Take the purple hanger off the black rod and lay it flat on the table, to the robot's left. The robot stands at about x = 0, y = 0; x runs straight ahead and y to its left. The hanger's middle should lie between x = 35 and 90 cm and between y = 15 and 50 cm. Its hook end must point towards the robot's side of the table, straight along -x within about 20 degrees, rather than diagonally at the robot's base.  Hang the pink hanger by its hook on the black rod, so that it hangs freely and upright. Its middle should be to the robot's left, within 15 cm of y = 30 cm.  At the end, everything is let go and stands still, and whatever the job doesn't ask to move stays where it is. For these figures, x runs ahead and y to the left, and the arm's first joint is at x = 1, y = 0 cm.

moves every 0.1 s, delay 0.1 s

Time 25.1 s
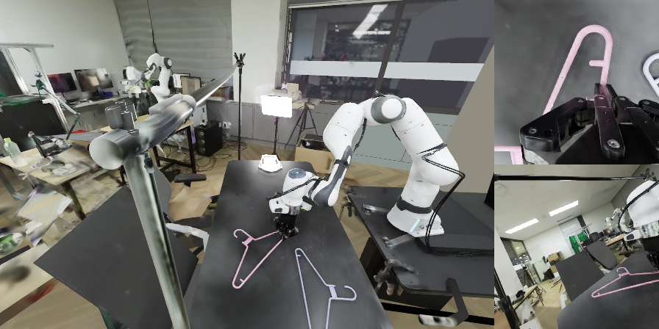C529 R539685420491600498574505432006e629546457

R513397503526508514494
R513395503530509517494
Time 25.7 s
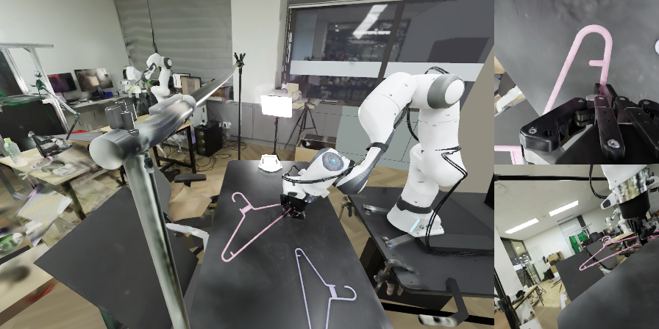C529 R537643417471588537560547435006e649525436

R504400507529509520494
R501401505529509519494
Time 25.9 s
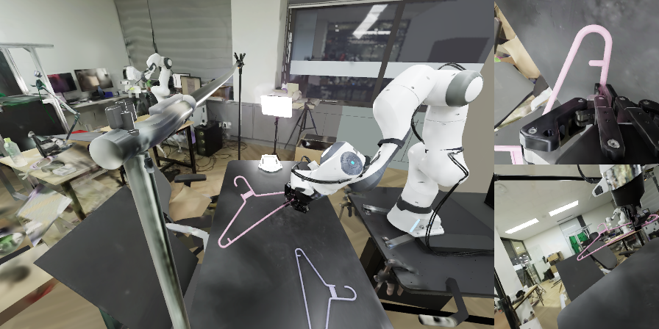C529 R538629417465578552551562441006e655522431

R500403503528509519494
R499405501528509519494
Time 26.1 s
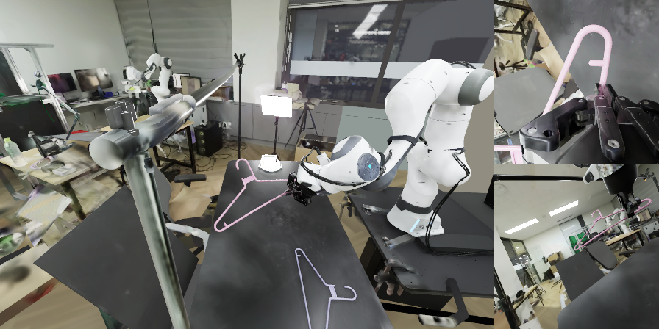C529 R537614417460565565542576450006e658520428

R499406499528509518494
R498408498528509518494
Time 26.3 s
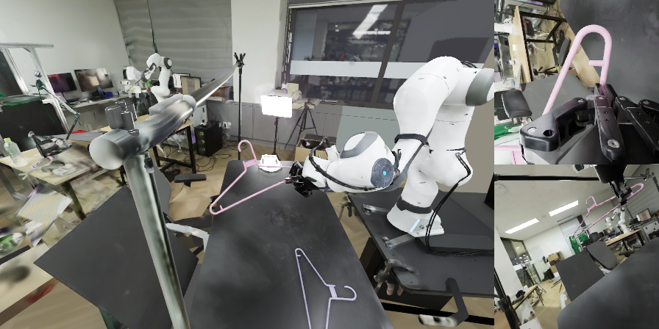C529 R536599417457550575531586461006e659520426

R497410496527509517494
R491417493525509515494
